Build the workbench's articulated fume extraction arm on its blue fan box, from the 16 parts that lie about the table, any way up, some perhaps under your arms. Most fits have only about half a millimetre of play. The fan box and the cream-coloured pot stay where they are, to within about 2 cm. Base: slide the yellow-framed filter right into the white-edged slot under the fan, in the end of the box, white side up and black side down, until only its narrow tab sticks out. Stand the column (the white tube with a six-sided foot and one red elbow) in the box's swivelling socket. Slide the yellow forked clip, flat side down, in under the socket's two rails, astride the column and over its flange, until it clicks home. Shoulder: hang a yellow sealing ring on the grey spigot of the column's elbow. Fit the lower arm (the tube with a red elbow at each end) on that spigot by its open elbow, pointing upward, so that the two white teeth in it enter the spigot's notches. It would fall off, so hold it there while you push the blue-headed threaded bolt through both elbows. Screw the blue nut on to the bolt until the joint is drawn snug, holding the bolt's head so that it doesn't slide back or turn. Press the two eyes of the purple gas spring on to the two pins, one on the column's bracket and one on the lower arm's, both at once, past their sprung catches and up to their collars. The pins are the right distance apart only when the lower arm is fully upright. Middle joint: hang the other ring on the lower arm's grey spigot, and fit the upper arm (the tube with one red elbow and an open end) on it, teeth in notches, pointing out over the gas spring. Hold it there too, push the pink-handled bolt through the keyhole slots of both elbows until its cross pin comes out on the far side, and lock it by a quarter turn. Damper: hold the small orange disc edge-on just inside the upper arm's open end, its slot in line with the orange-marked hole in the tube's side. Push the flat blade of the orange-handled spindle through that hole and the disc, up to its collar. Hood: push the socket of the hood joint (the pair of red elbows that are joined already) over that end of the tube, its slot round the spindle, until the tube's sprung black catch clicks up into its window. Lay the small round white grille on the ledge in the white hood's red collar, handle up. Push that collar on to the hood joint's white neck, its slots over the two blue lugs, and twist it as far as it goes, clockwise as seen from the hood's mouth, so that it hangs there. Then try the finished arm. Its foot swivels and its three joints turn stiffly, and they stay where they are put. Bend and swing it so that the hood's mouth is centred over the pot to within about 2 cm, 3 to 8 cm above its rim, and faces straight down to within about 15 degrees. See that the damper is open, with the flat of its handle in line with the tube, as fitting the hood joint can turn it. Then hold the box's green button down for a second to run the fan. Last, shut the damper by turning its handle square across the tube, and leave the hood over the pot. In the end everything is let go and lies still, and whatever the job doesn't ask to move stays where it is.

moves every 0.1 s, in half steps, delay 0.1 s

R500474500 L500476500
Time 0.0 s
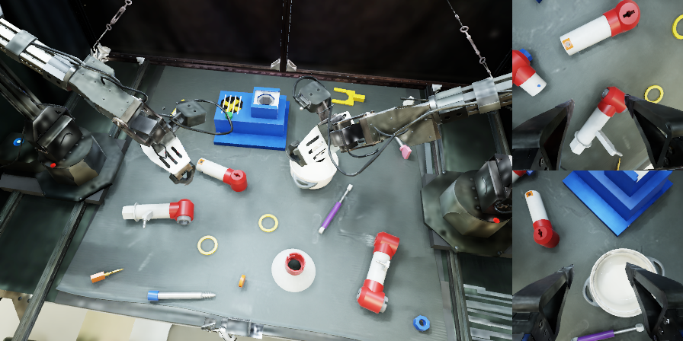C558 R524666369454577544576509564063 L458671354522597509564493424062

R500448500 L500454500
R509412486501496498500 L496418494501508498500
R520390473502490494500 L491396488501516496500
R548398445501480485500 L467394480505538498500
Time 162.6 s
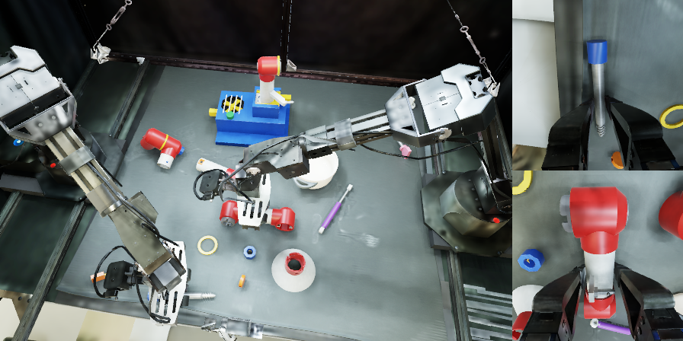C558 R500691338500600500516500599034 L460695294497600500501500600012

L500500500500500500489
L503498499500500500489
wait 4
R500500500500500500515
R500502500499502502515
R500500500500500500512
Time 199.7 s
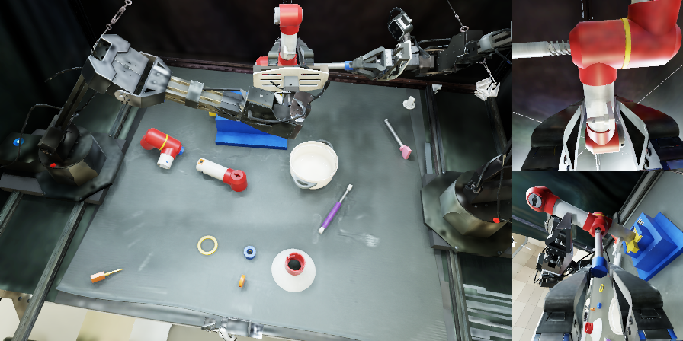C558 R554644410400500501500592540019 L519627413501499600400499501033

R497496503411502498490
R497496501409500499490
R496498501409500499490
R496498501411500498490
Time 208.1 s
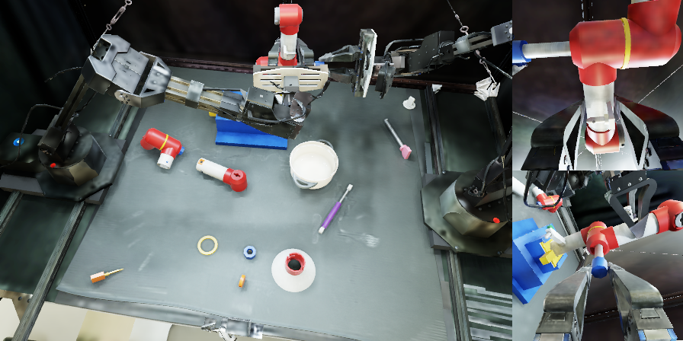C558 R537643411400498498501406533019 L519627413501499600400499501033

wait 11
R494498500500502500490
R487500500
R483500500
R481502499
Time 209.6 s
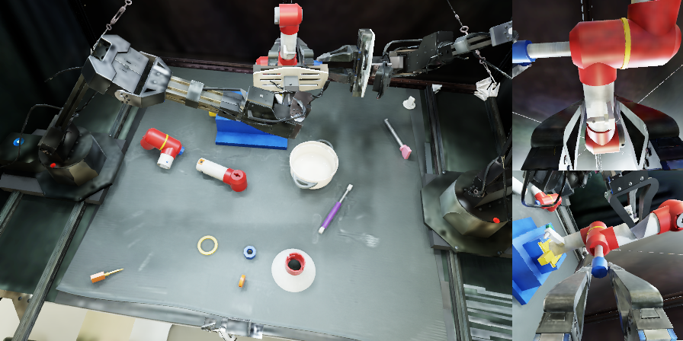C558 R535643411400498499501406533019 L519627413501499600400499501033

R481500499
R481500499
R488500498
R492502497
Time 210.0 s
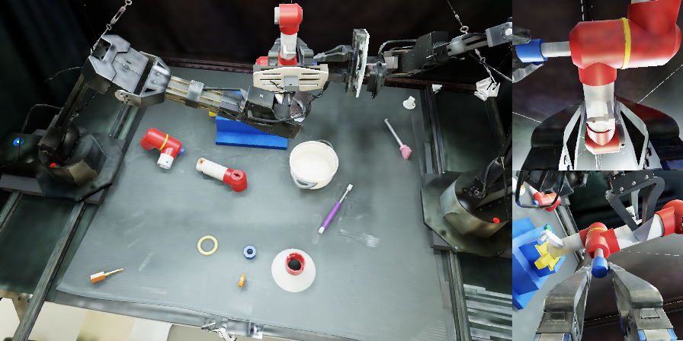C558 R533643411400498499501406533019 L519627413501499600400499501033

R494500498
R496500499
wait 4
R494500498501502498490
R490500498
R484500496
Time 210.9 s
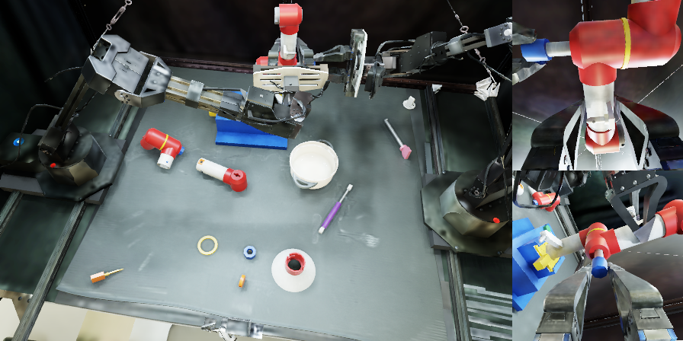C558 R532643411400498500501406533019 L519627413501499600400499501033

R484498496
R482498496
R482500498
R486502497
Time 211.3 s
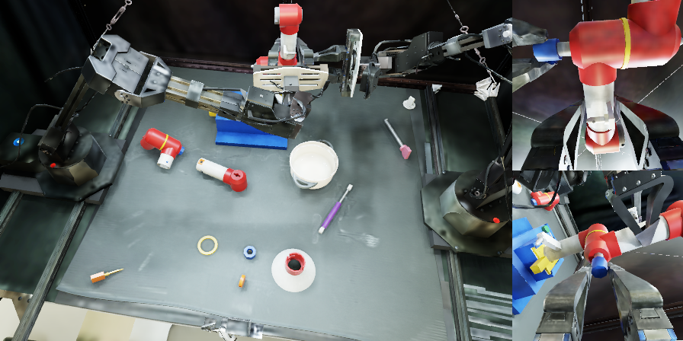C558 R529643411400499500501406533019 L519627413501499600400499501033

R490500498
R492500499
R492500499
R492500499
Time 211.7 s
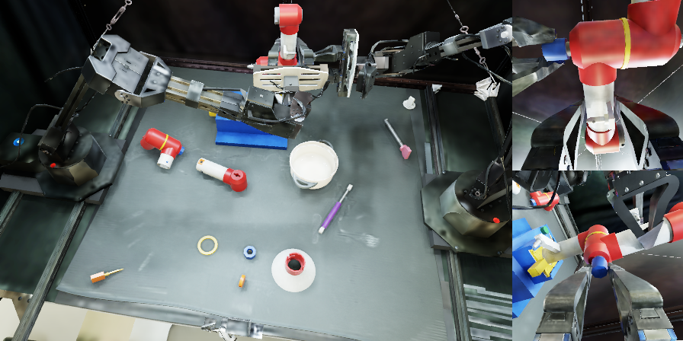C558 R527643411400499500501406533019 L519627413501499600400499501033

R492500499
R492500497
R494500498
R496500499
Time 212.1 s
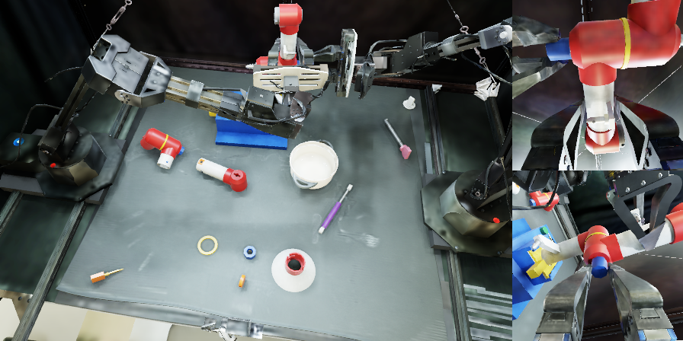C558 R526643411400499500501406533019 L519627413501499600400499501033

hold
R497502497
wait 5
L500500500500502500516
L500500500501500498516
L499498502500500500513
L500496500
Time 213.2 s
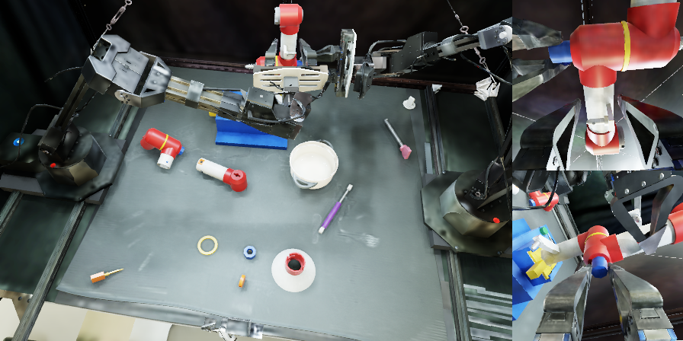C558 R526643411400499500501406533019 L519627413501499600400499501047

L500496500
L500496500
L500496500
L500496500
hold
L499496485
L498496470
L501498451
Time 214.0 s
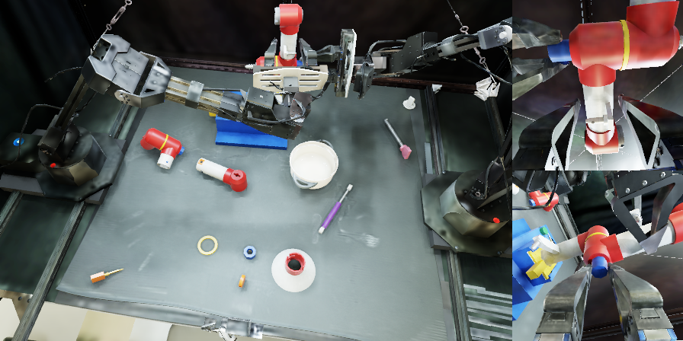C558 R526643411400499500501406533019 L518627411501498600400499501047

L502502443
L503516446492502497500
L501530451485502495500
L499550455472504490500
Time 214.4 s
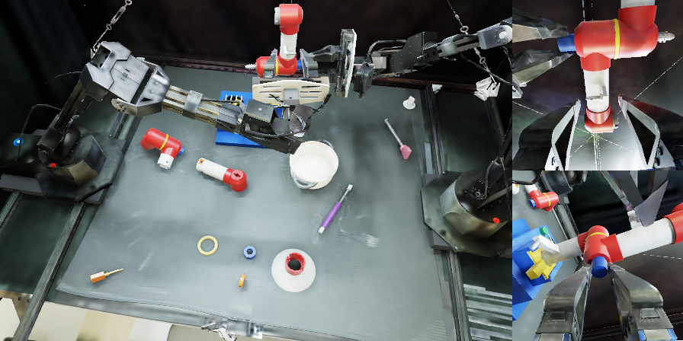C558 R526643411400499500501406533019 L518628403502500600400501502047

L497564461462504488500
L496580445447504483500
L490588433437502479500
L483586413434498478500
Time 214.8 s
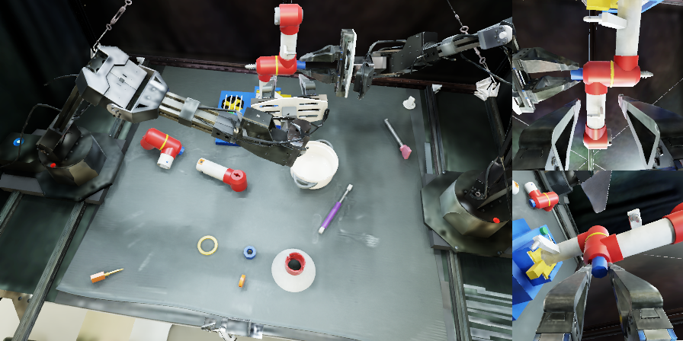C558 R526643411400499500501406533019 L518641395504525597400510502047

L479584399432496477500
L476578389433494480500
L474572384432492482500
L469562380435488485500
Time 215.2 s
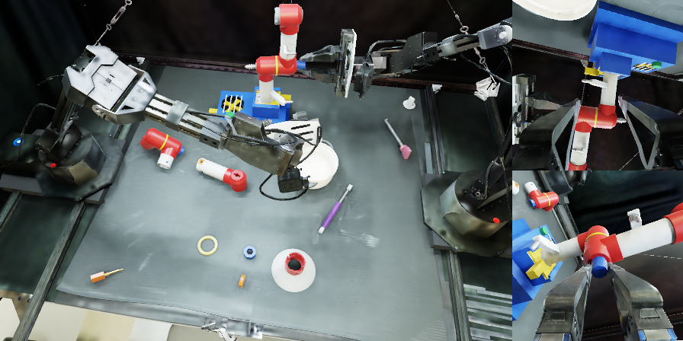C558 R526643411400499500501406533019 L514656378507560580403522492047

L468556376436486488500
L465548373438484490500
L462542369440484491500
L460536369441480493500
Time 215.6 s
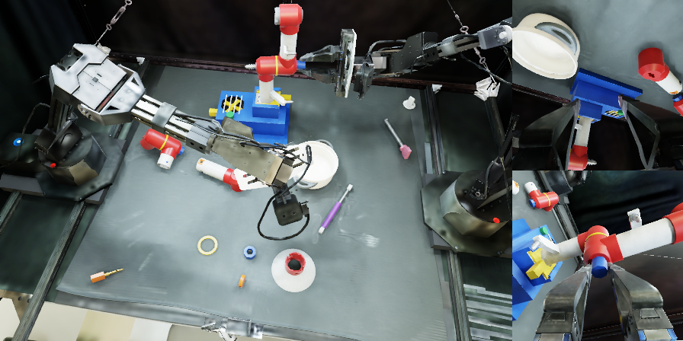C558 R526643411400499500501406533019 L509667356506584553406523474047

L459530366442480496500
L457530367445478499500
L457528372447478500500
L464528393457480501500
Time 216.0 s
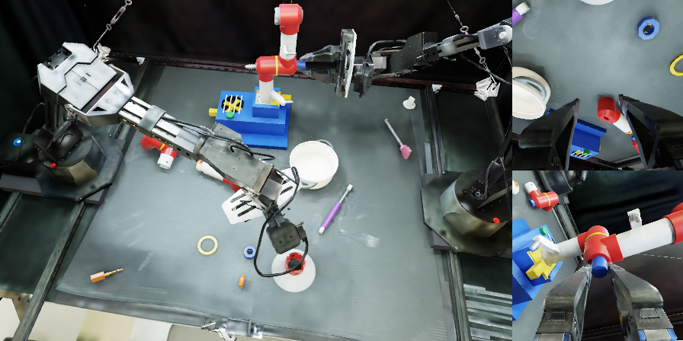C558 R526643411400499500501406533019 L502674334503597524411514456047

L471528417465482502500
L475524434471484502500
L477526441474484501500
L485512458483490500500
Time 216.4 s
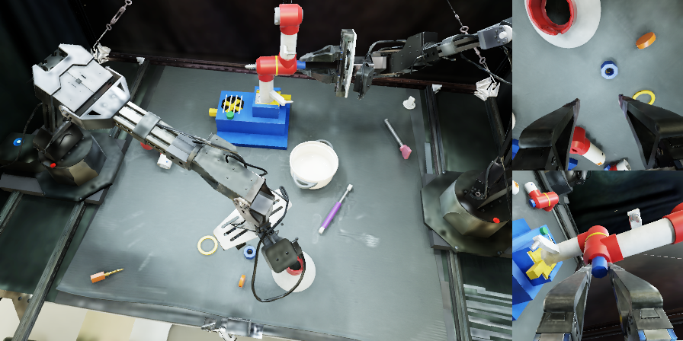C558 R526643411400499500501406533019 L496681321500600506417503444047

L492500476489496500500
L498494489494498500500
L498496493
L498494493
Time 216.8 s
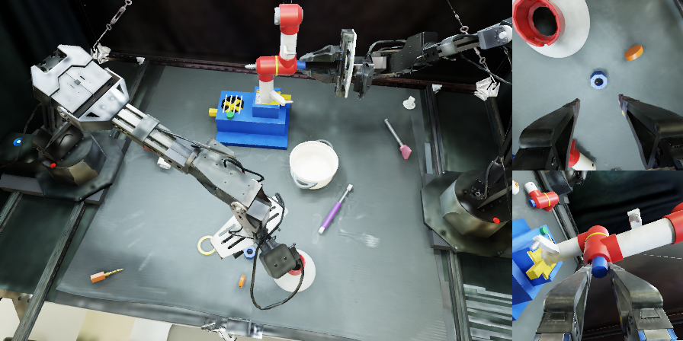C558 R526643411400499500501406533019 L495682317499600502418500442047

L500492494
L500492494
L501496498
hold
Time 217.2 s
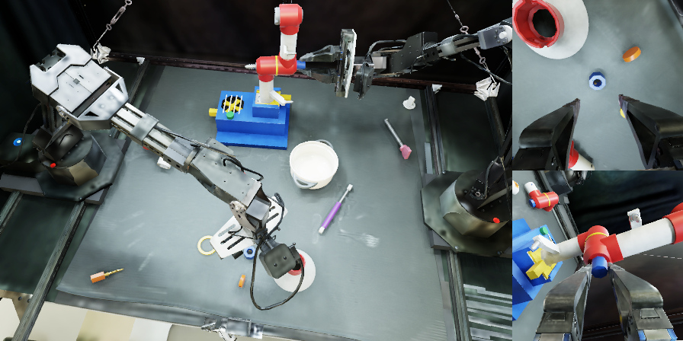C558 R526643411400499500501406533019 L495682316499600500419499442047

hold
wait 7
L500520500
L500538500
L499540502
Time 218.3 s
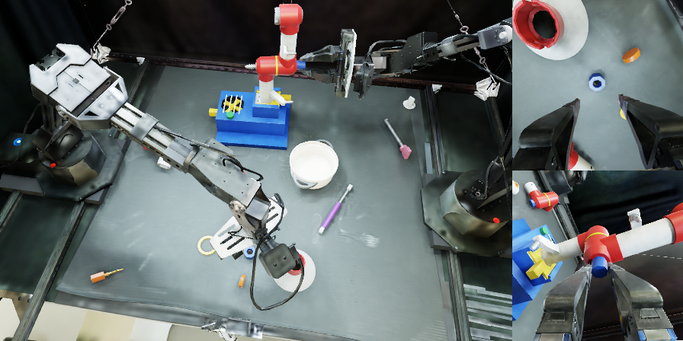C558 R526643411400499500501406533019 L495682316500600500419500442047

L497544501
L495548502
L497546503
L497538503
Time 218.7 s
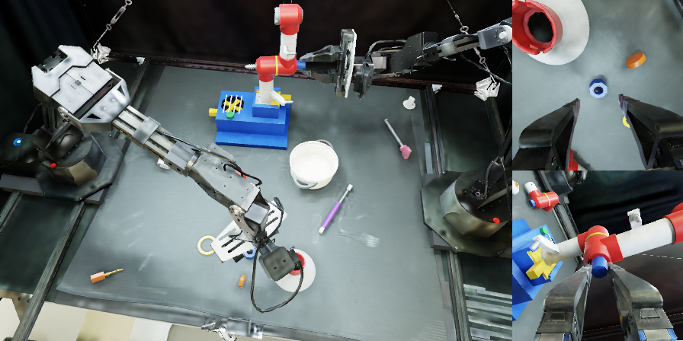C558 R526643411400499500501406533019 L495687316501600499419500442047

L497534503
L497532503
L494534504
L494534504
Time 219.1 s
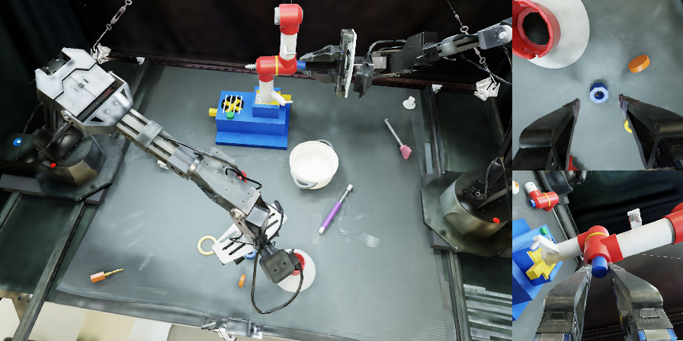C558 R526643411400499500501406533019 L496689316501600499419500442047

L496530505
L496530505
L496528505
L494528504
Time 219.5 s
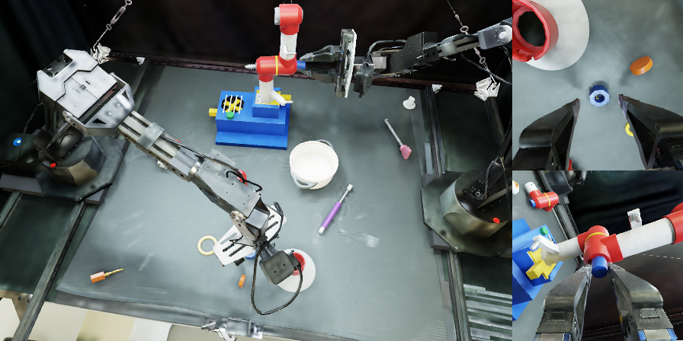C558 R526643411400499500501406533019 L496691316501600499419500442047

L494526504
L496522505
L495520502
L497518503
L497520503
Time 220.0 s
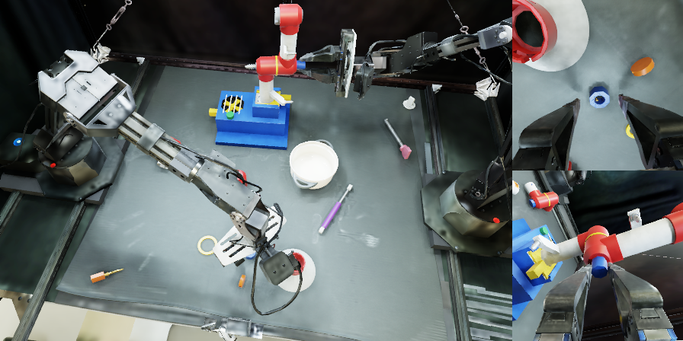C558 R526643411400499500501406533019 L495692316501600499419500442047

L499514504
L499506502
hold
hold
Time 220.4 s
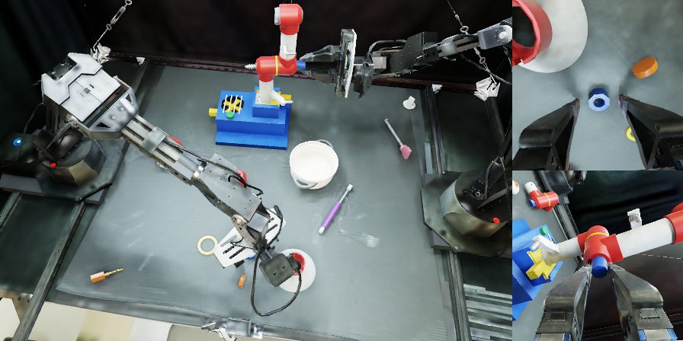C558 R526643411400499500501406533019 L495694316499600500419499442047

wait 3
L502500501500498500460
L499502502500500500460
L500500500500500500467
L500498500500500500476
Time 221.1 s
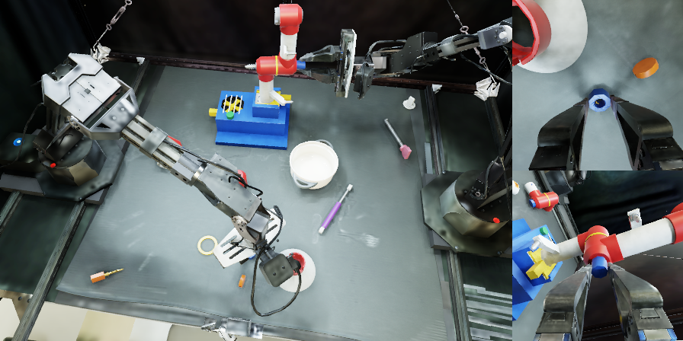C558 R526643411400499500501406533019 L495694316499600500419499442025

L500498500500500500476
L500498500500500500476
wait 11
L502484501
L502464501
L503438510499496496490
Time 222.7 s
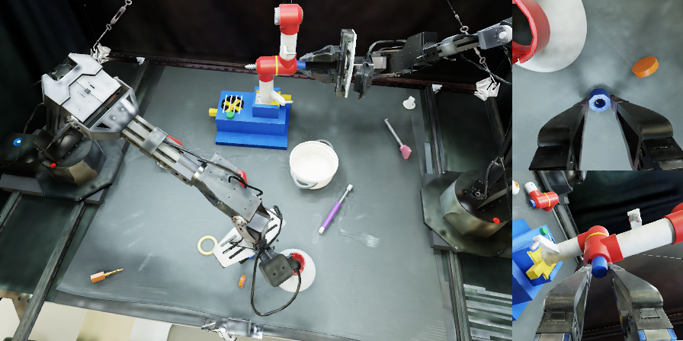C558 R526643411400499500501406533019 L494694317498600501419499442025

L508414520499494491490
L507418551499486480490
L502436584501478475490
L494452604501474473490
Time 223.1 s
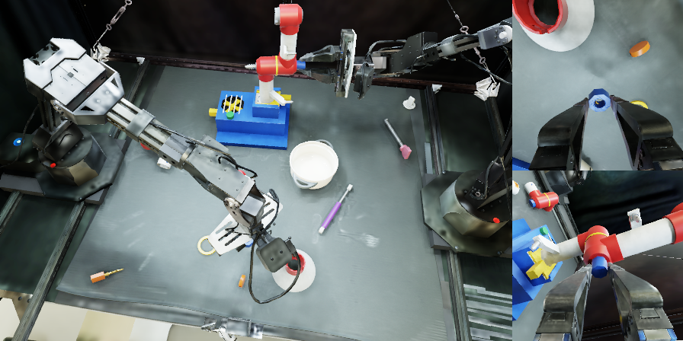C558 R526643411400499500501406533019 L494683322504600501422504438025

L486460610499474472490
L476466606499474472490
L469472602499476472490
L476474613499472468490
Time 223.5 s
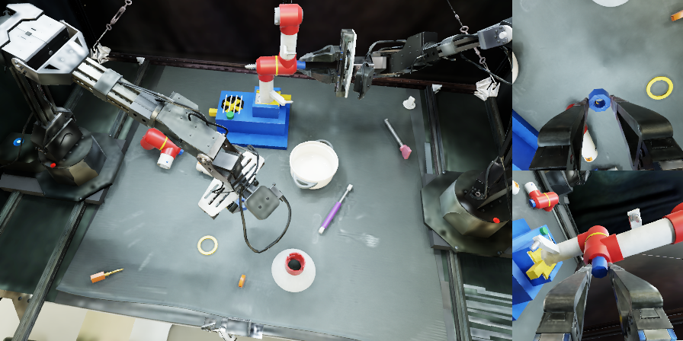C558 R526643411400499500501406533019 L491676340521598503435516426025

L483474622497468461490
L495474632497464456490
L500474634496464454490
L502466630492466450490
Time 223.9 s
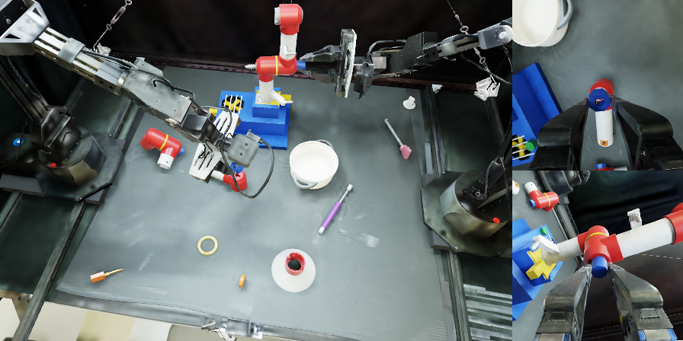C558 R526643411400499500501406533019 L489669364546588508462528412025

L500464628491466450490
L494460621487468447490
L487458617486472446490
L478454601485478448490
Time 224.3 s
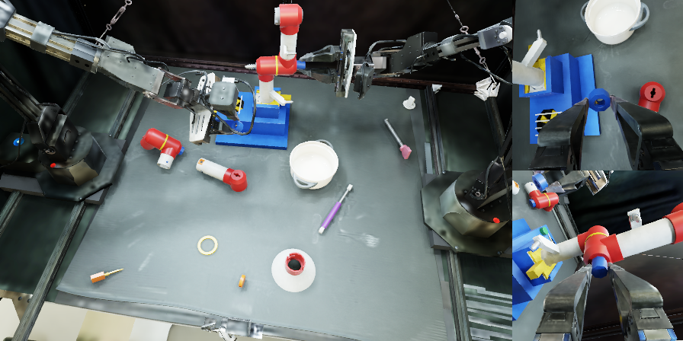C558 R526643411400499500501406533019 L489662384568572514489529405025

L470458587484484451490
L464458570484488451490
L458460563483488453490
L455466541478494456490
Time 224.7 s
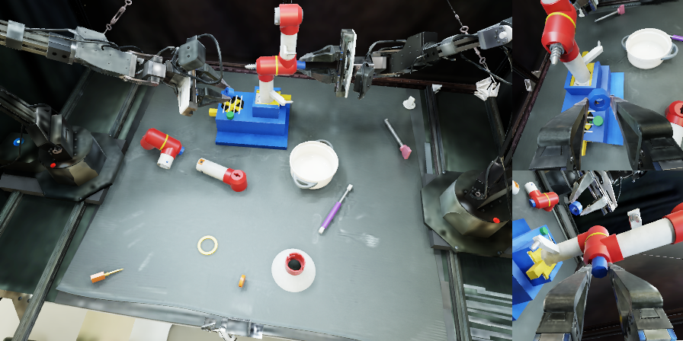C558 R526643411400499500501406533019 L484652399586548516508519402025

L453472523475500459490
L461484501469510463490
L472490488466516464490
L504498495467516469490
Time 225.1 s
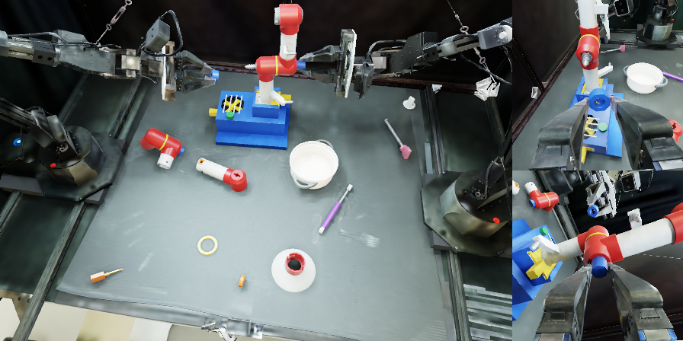C558 R526643411400499500501406533019 L477644404596525510511500401025

L531504509469512474490
L544510525473508475490
L548508539477504475490
L546508542482498479490
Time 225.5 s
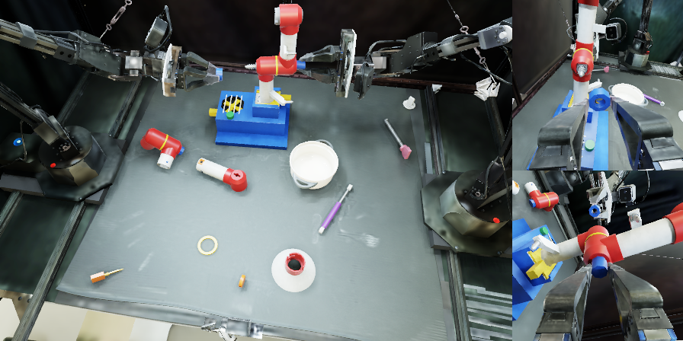C558 R526643411400499500501406533019 L482643404600509500501482402025

L545508540487496483490
L544508525493498489490
L545508510
L532508501
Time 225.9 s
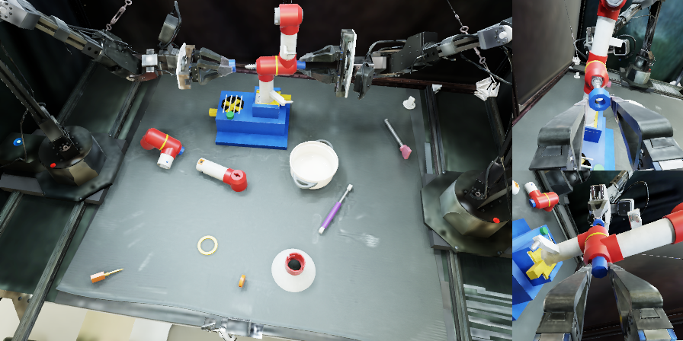C558 R526643411400499500501406533019 L489643411600499501501475403025

L518508498
L508508503
L503510503
L504512501
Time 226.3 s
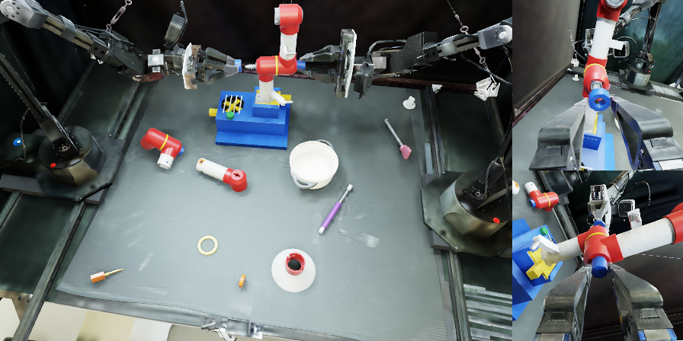C558 R526643411400499500501406533019 L492643410600498501500475403025

L504510501
L504506501
L502504501
hold
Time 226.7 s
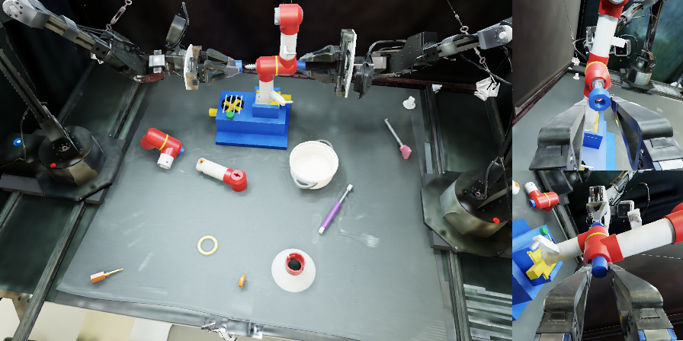C558 R526643411400499500501406533019 L492644411600499501501475403025

hold
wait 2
L503500499463502502490
L503500497427502501490
L504500499408502503490
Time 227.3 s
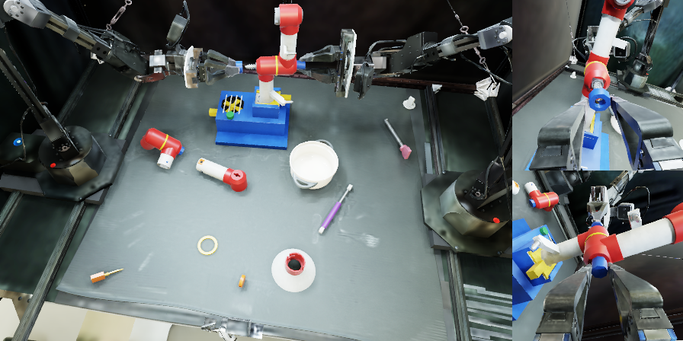C558 R526643411400499500501406533019 L492644410600499500500461408025

L504500501404502501490
L503502503402502501490
L502502505403500499490
L502500507403500499490
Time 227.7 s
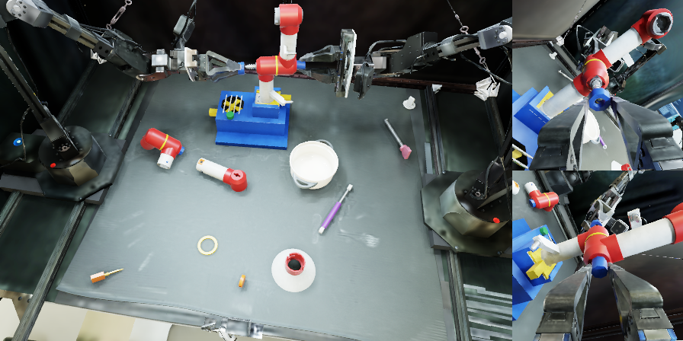C558 R526643411400499500501406533019 L493644409600499499499414450025

L500500506403500499490
L499500508439500499490
L499498508477498500490
L497498508
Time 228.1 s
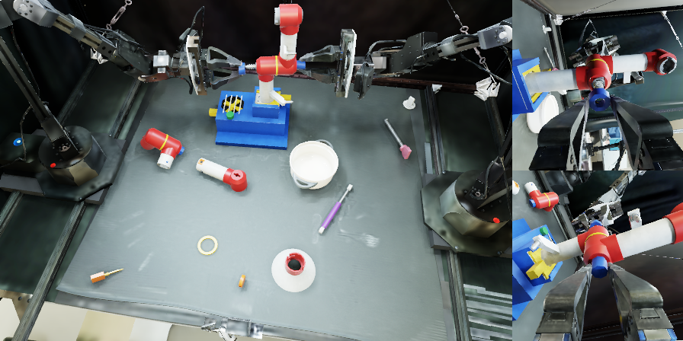C558 R526643411400499500501406533019 L494644409600499499498400497025

L498500506
L498498506
L498498506
L498498506
L499498504
hold
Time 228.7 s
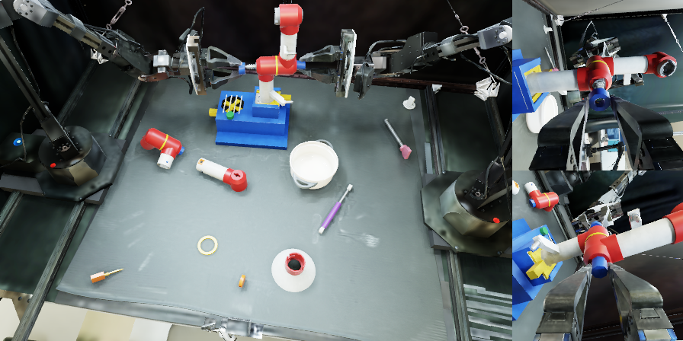C558 R526643411400499500501406533019 L494644410600499499499400498025

hold
hold
hold
L500498500501502498490
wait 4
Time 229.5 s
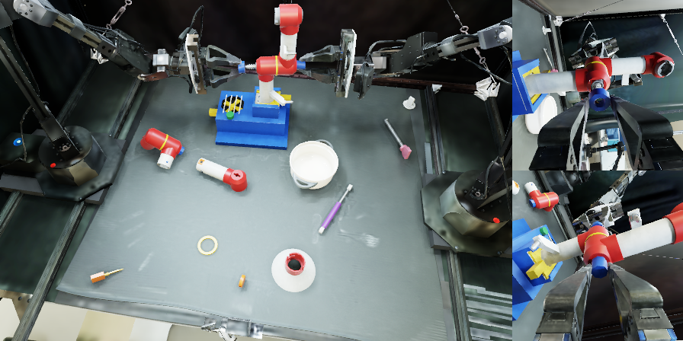C558 R526643411400499500501406533019 L493644410600498499498400498025

L504502499
L504504499
L506504500
L507502498
L509502499
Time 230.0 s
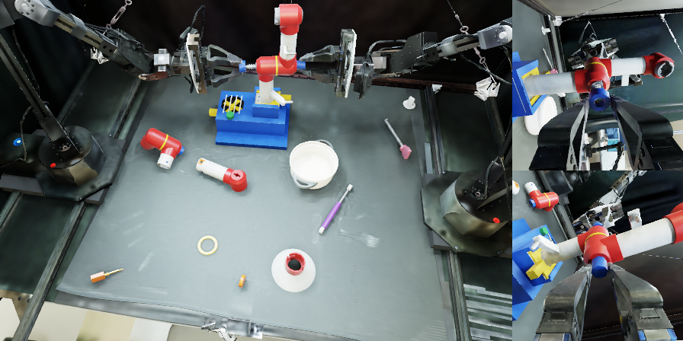C558 R526643411400499500501406533019 L494644410600498499498400498025

L509504499
L510502495
L511502493
L510502495538500501490
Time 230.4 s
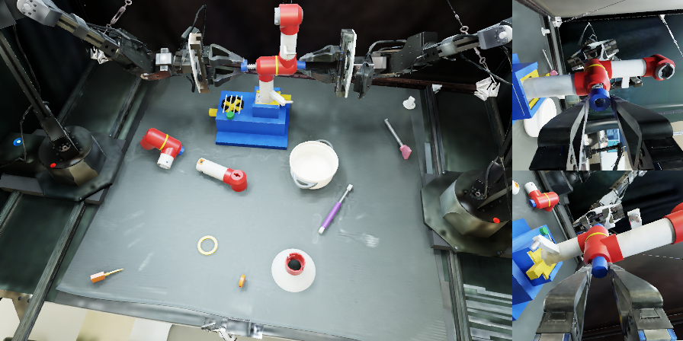C558 R526643411400499500501406533019 L495643411600498499498400498025

L510502495576498502490
L508502496599498502490
L506500494606498502490
L507498492607500503490
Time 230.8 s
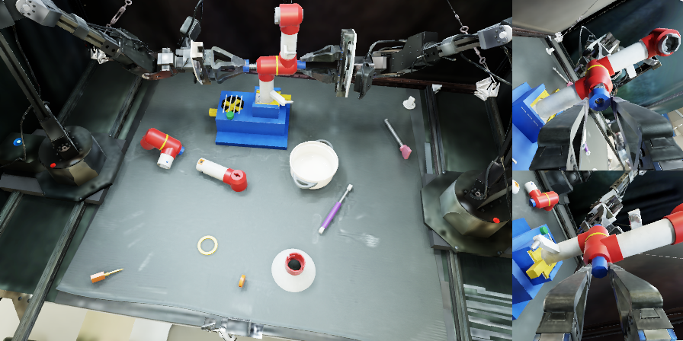C558 R526643412400499500501406533019 L496644411600498500499412452025

L508500490607500503490
R497498497 L507502492607500503490
R496498499 L507502492606498502490
R495498496 L506502489606498502490
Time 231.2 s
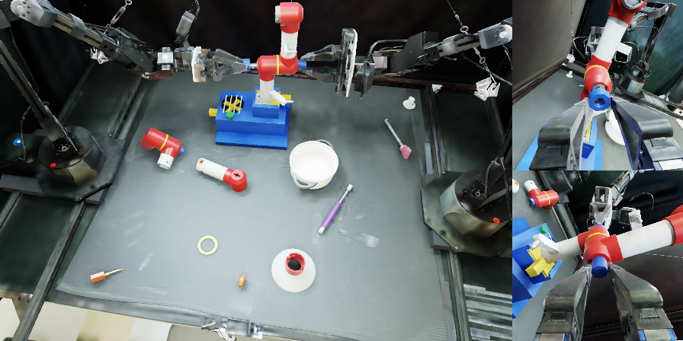C558 R527643412400499501501406533019 L497644412600499500500466406025

R494498494 L505502491603498503490
R492500493 L503504491603498503490
R492500493 L503504491603498503490
R492498493 L505504493601498503490
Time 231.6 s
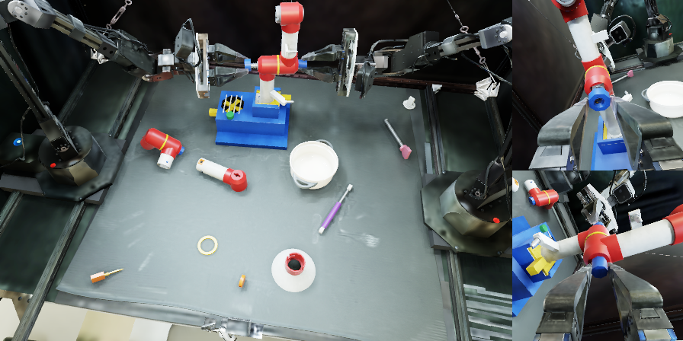C558 R527643412400499501501406533019 L497644411600500501501535406025

R492498493 L503504492601498503490
R492500493 L503504492602498501490
R493498495 L502502494600498500490
L499504496600498500490
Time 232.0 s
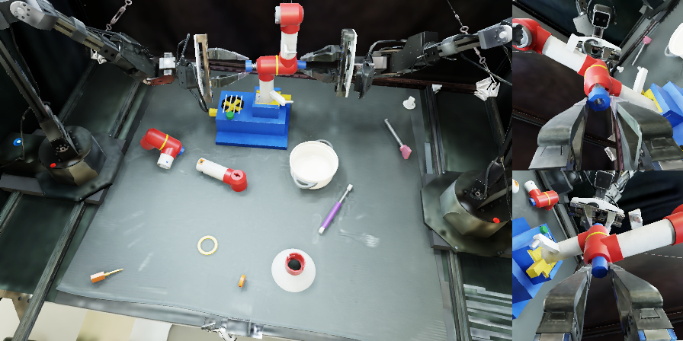C558 R526643412400499501501406533019 L498644411600500503501591459025

L502502494600498500490
L502502494600498500490
L502504494599498502490
L499504496600498500490
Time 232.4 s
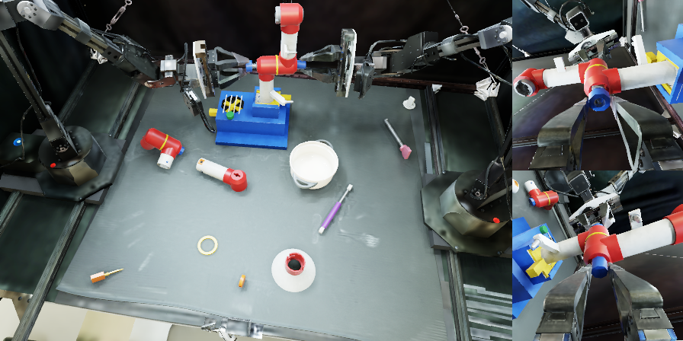C558 R526643412400499501501406533019 L498644412600498503501598519025

L500502494602500501490
L501502496602498501490
L503504497601498503490
L503502499561500501490
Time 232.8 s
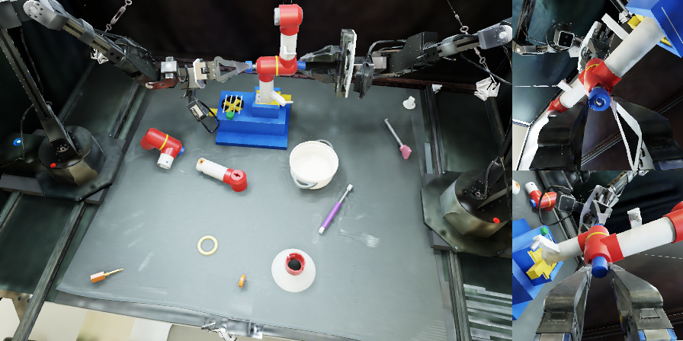C558 R526643411400499500501406533019 L498644411600497503500563578025

L503502499522500499490
hold
L503504499
L501502498
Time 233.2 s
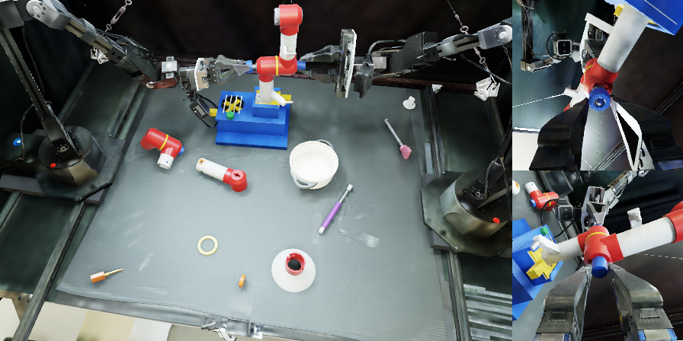C558 R526643411400499500501406533019 L498643411600496502500547588025

hold
L501502498497500501517
L501502498499500502517
L500502500499500502514
hold
